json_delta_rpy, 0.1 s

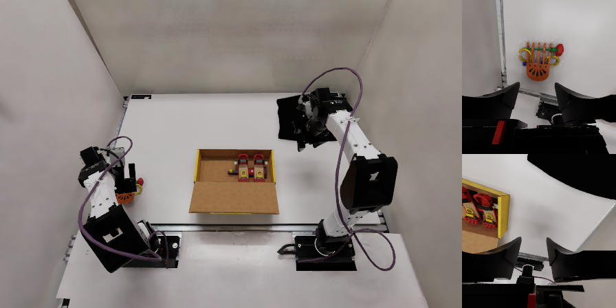R 333 -265 165, 33 10 -94, 27 -96 -1, 55. L 184 441 93, 38 21 -90, 18 -97 -15, 85. Camera -209 2 946, 54 2 -84, 1 -100 -2

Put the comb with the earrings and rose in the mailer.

{"right": {"grip": 0.63}, "left": {"rotation": {"roll": -0.1, "pitch": 0.2, "yaw": 0.0}, "grip": 1.00}}
